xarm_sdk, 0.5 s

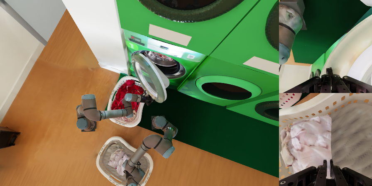R -506 -47 278, 23 24 -94, -65 -68 -33, 9. L 219 -351 477, -3 -88 -48, 100 -2 -4, 0. Camera -100 -190 2087, 24 -1 -97, -3 -100 0
right.set_servo_cartesian([-505.8, -46.7, 277.8, -160.8, -0.1, -43.6])
right.set_gripper_position(88)
left.set_servo_cartesian([219.0, -351.3, 477.1, -175.7, 61.3, 92.7])
left.set_gripper_position(0)

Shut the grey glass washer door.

right.set_servo_cartesian([-527.5, -83.6, 202.8, -156.3, -0.2, -43.7])
right.set_gripper_position(40)
left.set_servo_cartesian([332.3, -484.7, 448.5, -161.3, 65.8, 125.9])
left.set_gripper_position(3)
